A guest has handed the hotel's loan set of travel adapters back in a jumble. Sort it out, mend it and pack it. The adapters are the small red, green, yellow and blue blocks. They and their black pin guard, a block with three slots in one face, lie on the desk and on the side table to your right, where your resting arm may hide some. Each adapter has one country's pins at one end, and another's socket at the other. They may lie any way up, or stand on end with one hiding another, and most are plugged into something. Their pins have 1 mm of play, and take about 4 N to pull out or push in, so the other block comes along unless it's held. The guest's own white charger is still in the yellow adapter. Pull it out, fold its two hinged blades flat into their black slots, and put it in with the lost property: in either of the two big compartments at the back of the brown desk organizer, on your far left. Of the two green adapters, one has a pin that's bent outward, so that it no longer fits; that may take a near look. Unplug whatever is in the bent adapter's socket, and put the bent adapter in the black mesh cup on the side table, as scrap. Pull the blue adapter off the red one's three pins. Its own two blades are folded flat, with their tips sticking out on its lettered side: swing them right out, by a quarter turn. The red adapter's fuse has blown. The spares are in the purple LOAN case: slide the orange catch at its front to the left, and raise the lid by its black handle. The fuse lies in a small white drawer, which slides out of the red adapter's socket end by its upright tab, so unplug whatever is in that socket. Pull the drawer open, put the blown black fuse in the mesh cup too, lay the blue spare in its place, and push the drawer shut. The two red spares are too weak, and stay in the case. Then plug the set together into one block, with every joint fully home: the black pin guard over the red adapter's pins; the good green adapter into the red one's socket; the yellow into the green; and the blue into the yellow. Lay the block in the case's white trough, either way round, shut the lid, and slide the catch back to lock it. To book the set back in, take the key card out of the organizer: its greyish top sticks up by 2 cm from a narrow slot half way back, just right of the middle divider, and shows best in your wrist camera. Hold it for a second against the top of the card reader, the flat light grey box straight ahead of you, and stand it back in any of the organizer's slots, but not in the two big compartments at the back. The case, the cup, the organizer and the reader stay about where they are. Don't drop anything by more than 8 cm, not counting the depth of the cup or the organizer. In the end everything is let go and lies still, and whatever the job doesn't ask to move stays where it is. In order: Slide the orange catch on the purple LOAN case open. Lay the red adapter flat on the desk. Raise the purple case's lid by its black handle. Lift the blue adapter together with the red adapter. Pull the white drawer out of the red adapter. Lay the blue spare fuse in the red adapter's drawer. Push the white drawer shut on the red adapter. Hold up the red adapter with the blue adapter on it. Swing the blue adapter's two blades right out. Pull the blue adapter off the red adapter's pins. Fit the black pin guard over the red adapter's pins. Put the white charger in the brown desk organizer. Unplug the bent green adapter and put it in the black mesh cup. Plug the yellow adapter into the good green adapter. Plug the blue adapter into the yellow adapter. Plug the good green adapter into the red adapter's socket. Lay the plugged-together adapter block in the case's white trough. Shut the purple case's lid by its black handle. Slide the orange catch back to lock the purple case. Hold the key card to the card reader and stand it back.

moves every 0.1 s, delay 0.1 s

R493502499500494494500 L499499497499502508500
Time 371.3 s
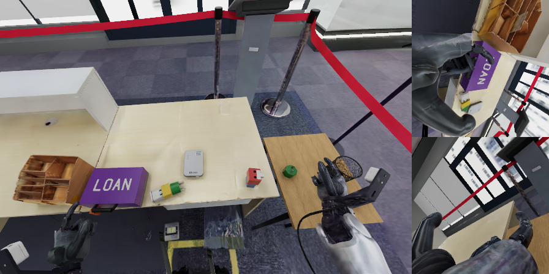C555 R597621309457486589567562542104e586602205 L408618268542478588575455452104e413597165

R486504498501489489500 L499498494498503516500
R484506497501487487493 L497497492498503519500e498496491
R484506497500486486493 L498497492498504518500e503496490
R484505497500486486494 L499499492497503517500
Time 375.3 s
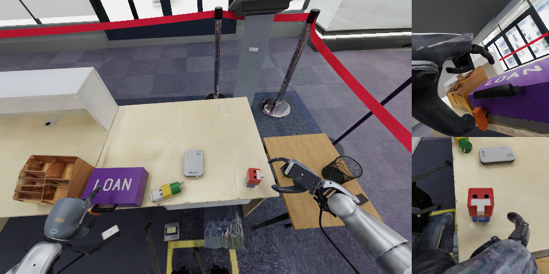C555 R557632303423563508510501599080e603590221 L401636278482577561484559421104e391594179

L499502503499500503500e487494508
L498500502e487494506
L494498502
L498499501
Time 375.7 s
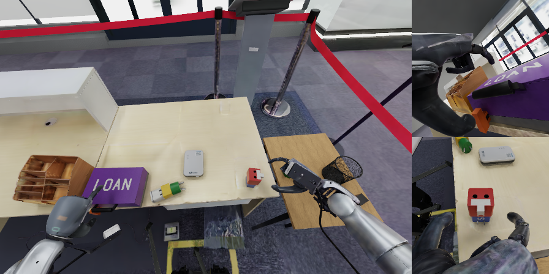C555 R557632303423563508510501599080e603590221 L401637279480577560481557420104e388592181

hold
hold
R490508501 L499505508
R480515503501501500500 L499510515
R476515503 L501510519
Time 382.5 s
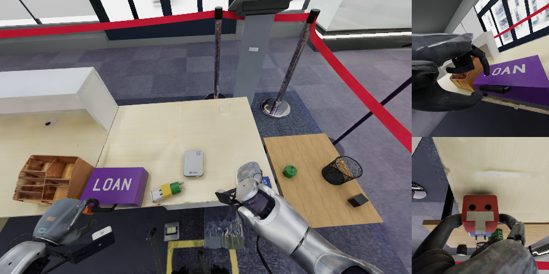C555 R542649300563578505493500600048e570596230 L408630270499595531503531405038e374582180

R498505500 Le504503496
R497503500 L501502499
R497501500501499500528 L500500500
R497500500501499500528
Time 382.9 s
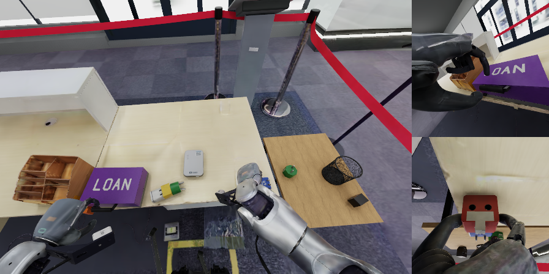C555 R542650300563578505493499600053e569596230 L408631270499595531503531405038e375582180

R498500500500500500516
hold
hold
hold
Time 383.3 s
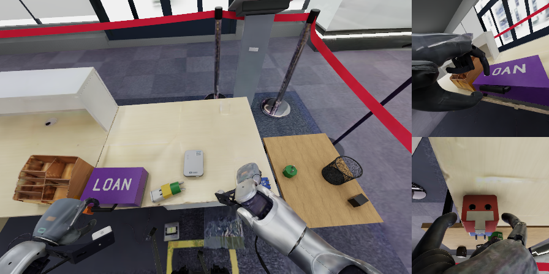C555 R541650300563578505493499600068e568596230 L408630270499595531503531405038e375583180

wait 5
R491488499 L499507502500501500500
R481476498500499499500 L498514504
R479476499 L497513505500501501500
R490484500500499506500 L499514507
R500489500499500512500 L499518508
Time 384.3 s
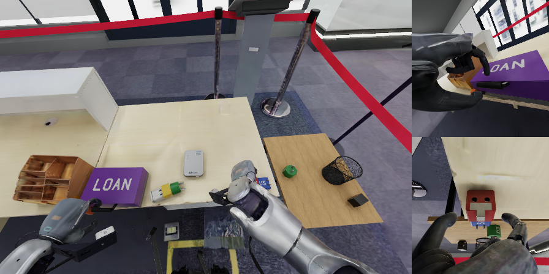C555 R534642299560579506491499600068e568596230 L407636271499595531500531405038e377584181

R512495500499501515500 L500514506
R518499500499500517500e524506486 L500507505
R522501500498500517500e525505484 L500503503501500499495
R521502499498501518500 L500501501501500500495
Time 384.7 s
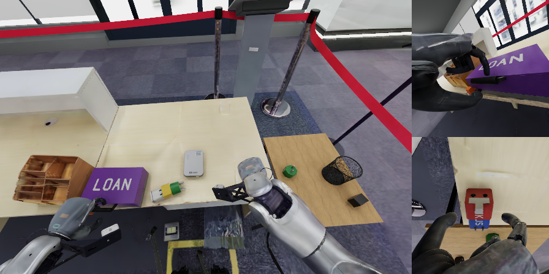C555 R539640300539592504491499600068e576597227 L407640273499595531501531405035e379586183

R521501500498501518500 L500500501500500500492
R522501500498501517500 L500500500500500500492
R521501501499501517500 L501500500500500500492
R521502500499501518500 L500500501500500500492
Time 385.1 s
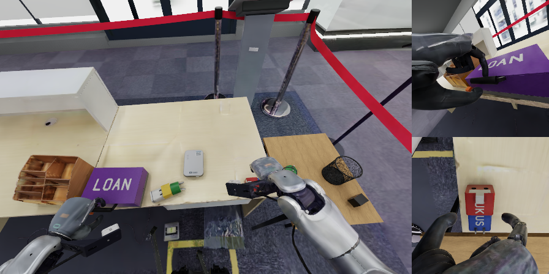C555 R546639300512599502492499600068e585597223 L407640273499595531501531405021e379586183

R521502499498501517500 L500500501500500500492
R522502500498500517500 L500500500500500500494
R521501500499500518500 L500501499500500500495
R522502500498501517500 L500500500500500500495
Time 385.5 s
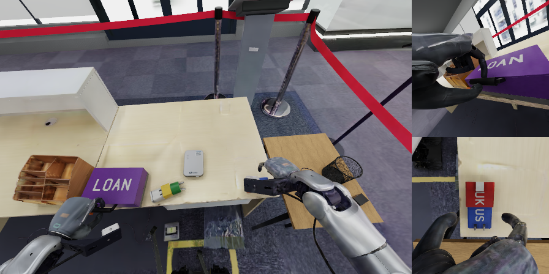C555 R553639301484599500492499600068e592596220 L407640273499595531501531405013e379586183

R520502500498501517500 L500500500500500500495
R520501501498501517500 L500500500500500500506
R520501501498501517500 L500491503499500500500
R520500502499501517500 L500481507
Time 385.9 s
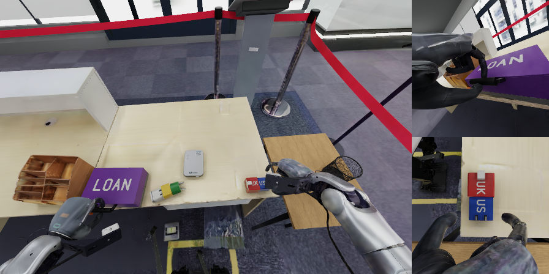C555 R560639301458591496492500600068e596594220 L407640273499596530501530404013e378586184

R513500502500501510500 L500470516499500500500
R506501502 L499467520
R501499501e506496502 L499469520500500500500
Re507496502 L499472522
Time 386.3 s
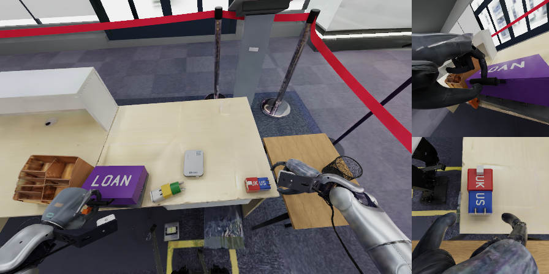C555 R562639301450586497493500600068e597593221 L407629278500596526501526404013e376584188

R502501499 L500471527500500500500
L499473526500500500500
L499474529500500500500
L500476532
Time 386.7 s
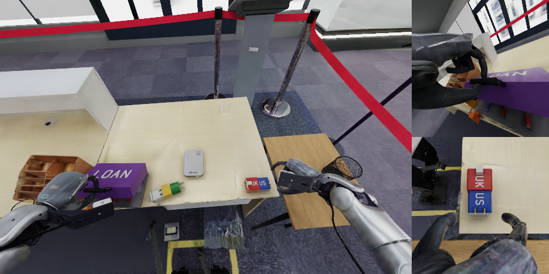C555 R563639301450587497493500600068e598593221 L407620287500597523501523403013e375583196

L500478530500500500500
L500482531
Re506496502 L500483536500500500500
Re506496502 L500486533499499500500
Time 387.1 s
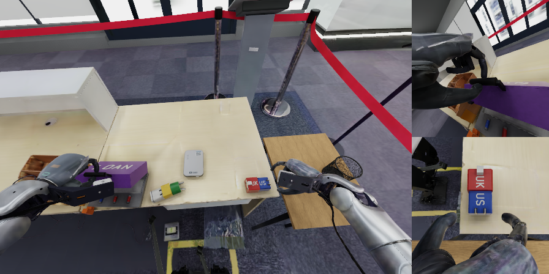C555 R563639301450587497493500600068e599592221 L407615298500598522500522402013e377583206

R502500501 L501489533
L501492536499500500500
L501493532
L501497532498500500500
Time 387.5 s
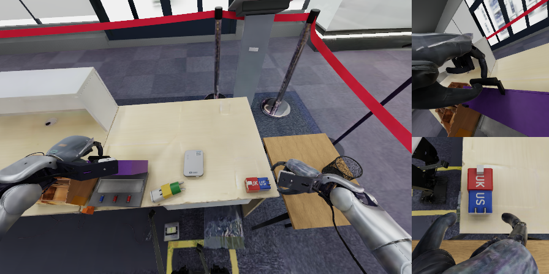C555 R563639301451587497493500600068e600592222 L407612311499598520500520402013e381581219

L501501534498499500500
L501501532498499500500
L501501518
L501501514
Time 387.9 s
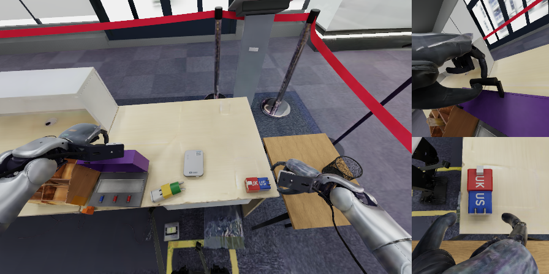C555 R563639301450587497493500600068e600591222 L407612322499599517501517401013e387577230

Re505496502 L500503515499500500500
Re506496502 L501503515
L501502510
L500502508
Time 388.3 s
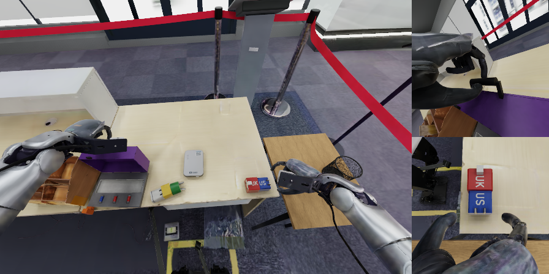C555 R563639301451587497493500600068e601591222 L407614327499599516501516401013e390575235

L501502508
L501502507
L500502506499500500500
L501502506
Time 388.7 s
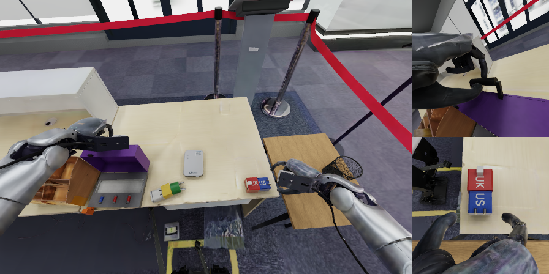C555 R563639301450587497493500600068e601591222 L407615330499599515501515401013e393574238

L501501505
L500501505
L500502505
L501501503
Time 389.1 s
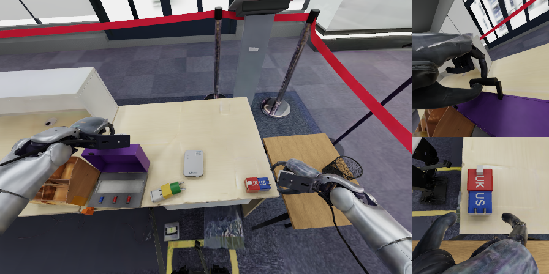C555 R563639301450587497493500600068e602590222 L407616332499599515501515401013e394572240

hold
hold
hold
R495510499
R490519499499499500500
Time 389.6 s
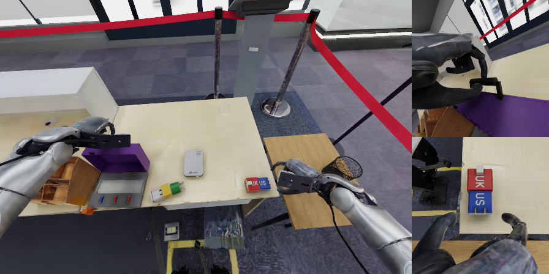C555 R563641301451587497494499600068e601591223 L407616333499599515501515401013e395572240

R488516499
R490511501
R491511500
R491511499
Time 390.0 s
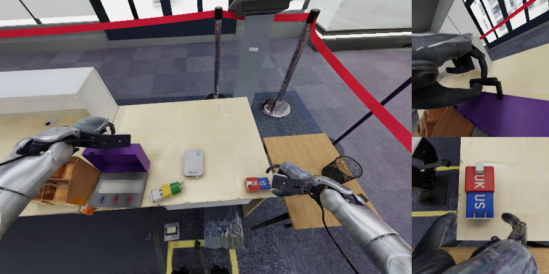C555 R559647301451587496493501600068e597592225 L407616333499599515501515401013e395572240

R494506499
R495505500
R495505500e499498506
R494505499e499498506
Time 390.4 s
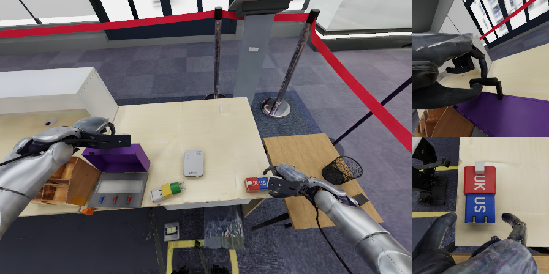C555 R557650301450586496493501600068e595592226 L407616333499599515501515401013e395572240

R498505499
R497505500
R495505500
R495504500
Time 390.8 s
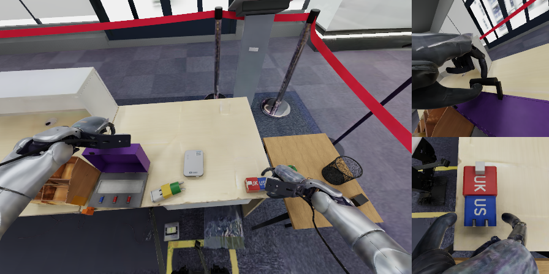C555 R557652301451587496493501600068e594592227 L407616333499599515501515401013e395572240

R497502500500499500491
R498500500500499500491
R498500500500499500481
R498500499500499500481
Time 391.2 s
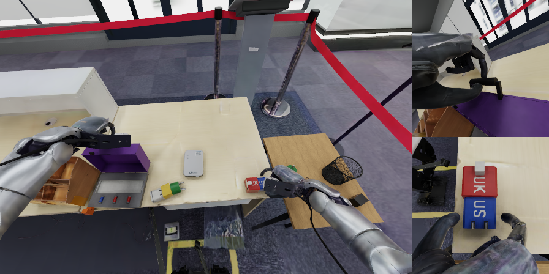C555 R556652301451587495492501600052e593592228 L407616333499599515501515401013e395572240

R498500499500500500481
R499500499500500500481
R500500499500500501491
R500500500500500501491
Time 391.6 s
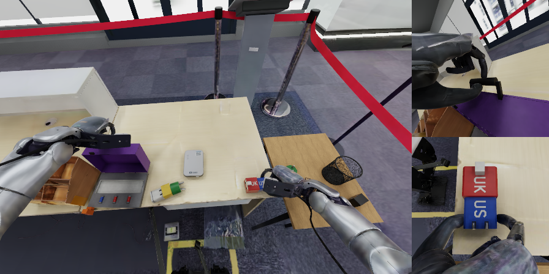C555 R556652300451587495491501600044e593592228 L407616333499599515501515401013e395572240

R500499501500500500491
hold
hold
hold
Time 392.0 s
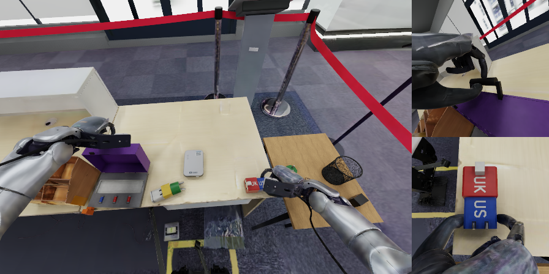C555 R556652301451587495491501600044e593592228 L407616333499599515501515401013e395572240

hold
R501488500 L499499500500500500526
R501476500 L499499500500500500526
R497472500501500500490 L500500500500500500514
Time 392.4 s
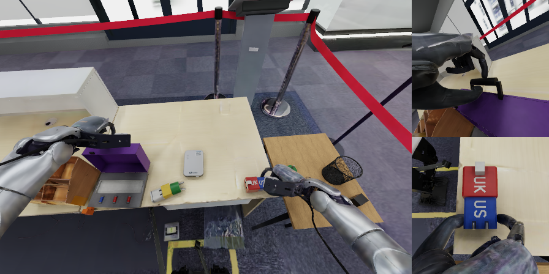C555 R555647301450587495491501600044e595592226 L407616333499599515501515401030e395572241

R493475499
R482478499501499501490
R475480499
R472482499 L500486497499500499500
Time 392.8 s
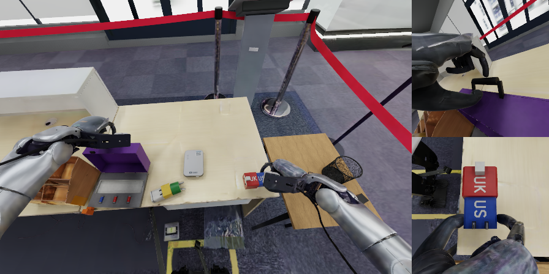C555 R551639301451587496491500600044e599591224 L407616333499599515501515401032e394572240

R474483499501498501490 L500471495
R480487500 L498470497501500499500
R478486500 L510482491501500492500
R474483500500499501490 L524490485500499486500
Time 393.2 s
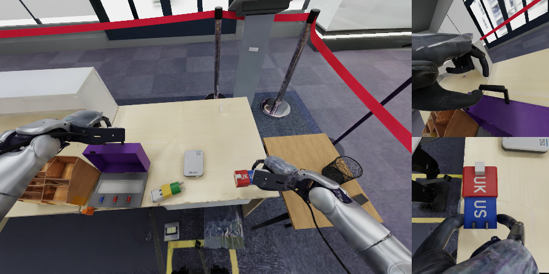C555 R541632301451587496490499599044e596593224 L409605331506599515502515401032e391572238

R479486499 L520500486499500490500
R480487500501498501490 L522502486499501489500
R476485500 L528498484500500485500
R479486500 L525500486500500488500
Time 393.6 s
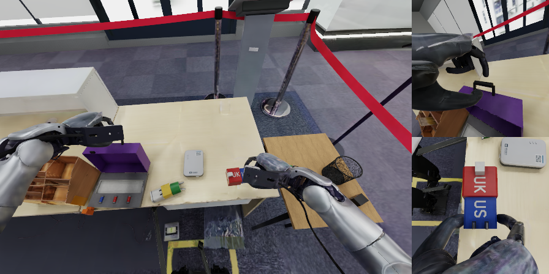C555 R532626301450587495488499599044e593593225 L418602325524596516506515401032e392577234

R479486499 L525502484499500488500
R476484499500498501490 L529499483499500485500
R478485499e494498508 L525501485499501488500
R480486500 L526501485499501488500
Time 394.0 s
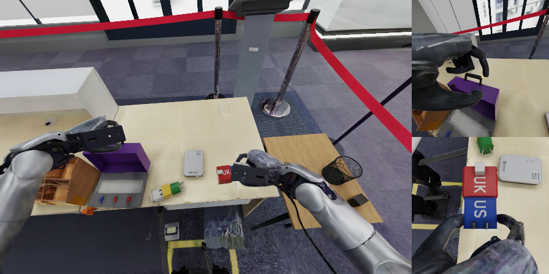C555 R524621301449586494486498599044e589594227 L428601320541590516508514401032e395584229

R477484501501499500490 L529498483500500485500
R479485500 L525500486500500487500
R479485499501498501490 L526501485499500487500
R476484499 L530497484500499485500
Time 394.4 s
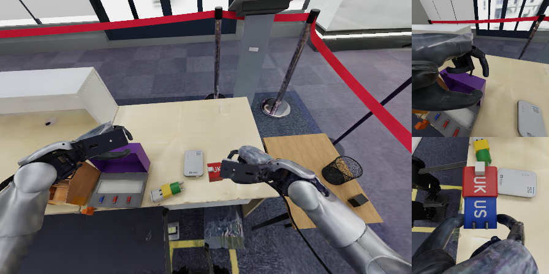C555 R517616301450586495486498599044e586593230 L438599315557581517511513401032e400589224

R478486500 L526499486500500488500
R478486500501498501490 L525499485499500487500
R476484499 L529496483500500484500
R479485499 L525499485500500487500
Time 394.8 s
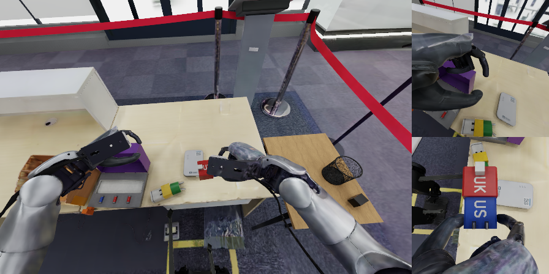C555 R508610301450586495484497599044e580593233 L449597309572568518514511402032e406594218

R479485499501498501490 L525499486499500487500
R476484500 L529496484499500484500
R479486500 L526498486500500487500
R489493499 L524498486500500488500
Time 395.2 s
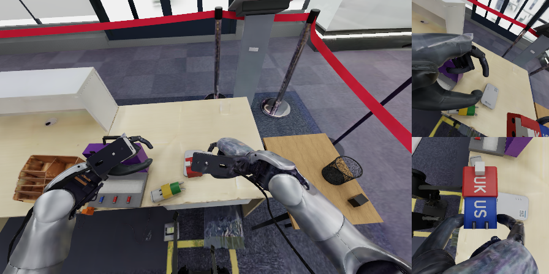C555 R500604301449586495483496598044e576592235 L459596304583553518516508402032e413598213

R497498499 L525497486500500487500e514506486
L525498486499500487500
L513500491499500493500
L512499493500500494500
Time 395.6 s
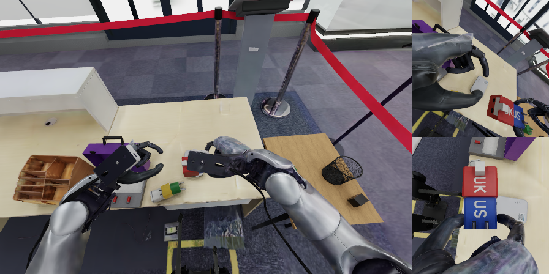C555 R500604301449586495483496598044e574592236 L467595299590541518517506402032e418600208

L513498493500500493500
L514499492499500493500
Re495503497 L510499494499500495500
Re494503497 L509499495500500496500
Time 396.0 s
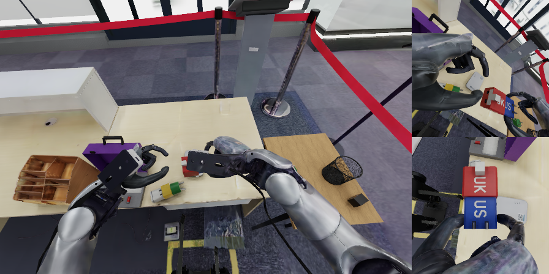C555 R499604301450586495482496598044e574592236 L471595297593533518518504402032e421601206

L507498496500500496500
L506500496500500497500e497500499
L505500497500500497500e495500499
L503501498500500498500
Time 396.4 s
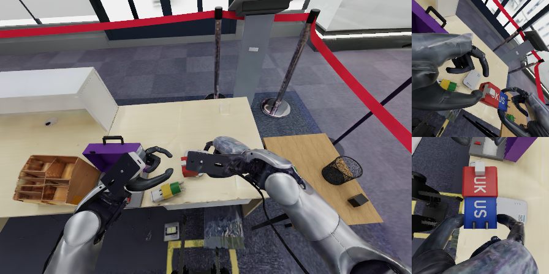C555 R499603301449586494483496598044e573593235 L473594296594529518518504402032e422601204

L504500498500500498500
L504500498
L503501498
L501501499
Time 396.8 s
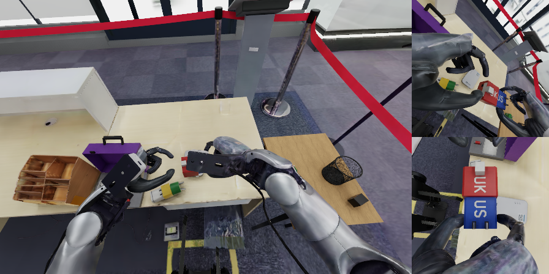C555 R499604301449586495483496598044e573593235 L474594295594527518518504402032e422601204

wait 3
L509502500
L517504500
L519504501
L517503503
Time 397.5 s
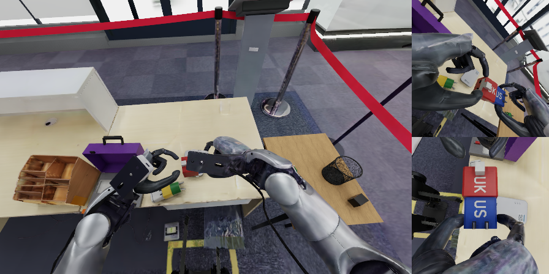C555 R499604301449586495483496598044e573593235 L479595295594527518518504402032e424601205

L513502503e499498507
L509501502e495499507
L500501503500500500495
L499500502500500500495
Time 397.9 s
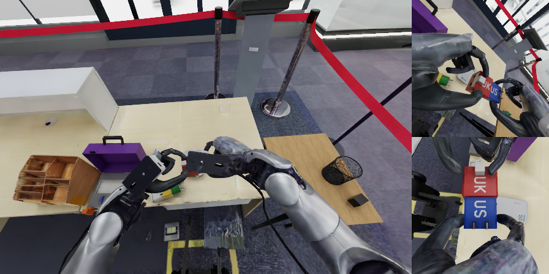C555 R499604301449586495483496598044e573593235 L483596296595526518518504402032e425601206

L499500501500500500489
L499500501500500500489
L499500501500500500489
L499500500500500500491
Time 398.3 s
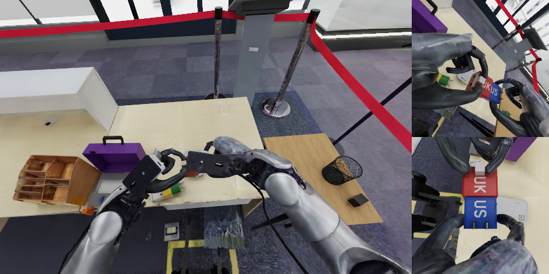C555 R499604301449586494483496598044e573593235 L483596296595526518518504402015e425601206

L500500500500500500493
L500500500500500500495
L500500500500500500495
L500500500500500500495
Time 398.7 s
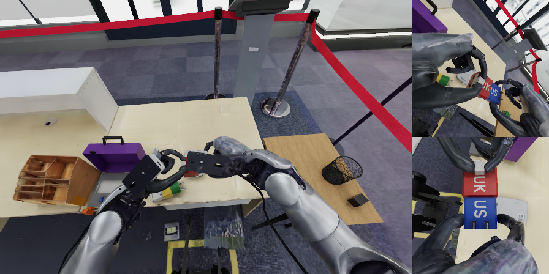C555 R499604301449586494482496598044e573593235 L483596296595526518518504402011e424601206

L493500499500500500505
L487500498
L490501498
L491501498
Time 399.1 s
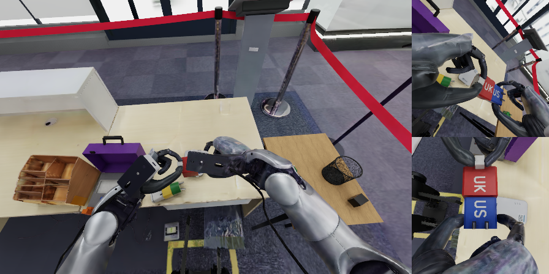C555 R499603301449586495483496598044e573593235 L480596296595526518518504402011e423601206

L490500498
L489500498e487500498
L494501498e490500500
L495501499
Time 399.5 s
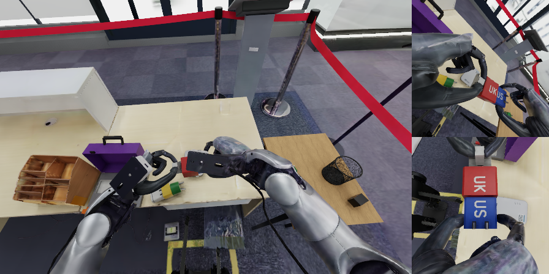C555 R499604301449586494482496598044e573593235 L477596295595526518518504402011e420601205

L495500499
L494500499
L494500499
L495500499
